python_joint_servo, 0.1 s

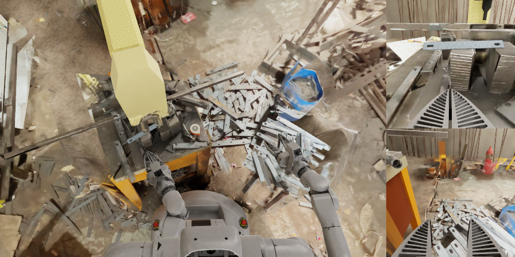R joints -88 -40 20 -116 31 -24 20, 492 -351 7, 80 28 -53, 35 -94 4, 69. L joints 92 -5 21 -130 1 20 44, 422 240 29, 80 43 -42, 48 -88 0, 1. Camera 28 34 1241, 39 0 -92, -2 -100 0
right.servo_j([-1.536, -0.693, 0.355, -2.019, 0.539, -0.417, 0.343])
right.gripper.move(0.069)
left.servo_j([1.598, -0.090, 0.365, -2.264, 0.011, 0.341, 0.763])
left.gripper.move(0.001)

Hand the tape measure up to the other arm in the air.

right.servo_j([-1.504, -0.749, 0.338, -2.057, 0.555, -0.463, 0.386])
right.gripper.move(0.070)
left.servo_j([1.614, -0.086, 0.366, -2.325, 0.012, 0.391, 0.763])
left.gripper.move(0.000)
